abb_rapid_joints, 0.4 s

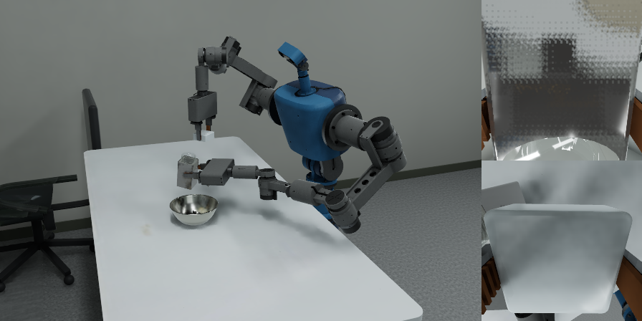R joints 49 91 -53 -63 -108 -64, 444 -154 260, 0 0 -100, -84 -54 0, 59. L joints 15 85 -80 33 31 78, 526 -101 148, 69 -72 -10, 71 69 -11, 60. Base. Head -14 45. Camera 1197 1521 826, -45 -83 -34, -88 48 0
T_ROB_R: MoveAbsJ [49.0,91.2,-53.2,-62.9,-107.8,-64.1], vmax, fine, tool0;
T_ROB_R: g_MoveTo 59.2;
T_ROB_L: MoveAbsJ [15.3,85.3,-80.4,33.5,31.5,78.3], vmax, fine, tool0;
T_ROB_L: g_MoveTo 59.9;
Set_base [0.0,0.0,0.0];
Set_head [-13.9,45.1];

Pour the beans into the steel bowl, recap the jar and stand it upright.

T_ROB_R: g_MoveTo 17.6;
T_ROB_L: MoveAbsJ [16.0,97.5,-75.3,18.6,35.6,98.1], vmax, fine, tool0;
T_ROB_L: g_MoveTo 18.2;
Set_base [-0.1,0.0,0.0];
Set_head [-13.8,45.0];
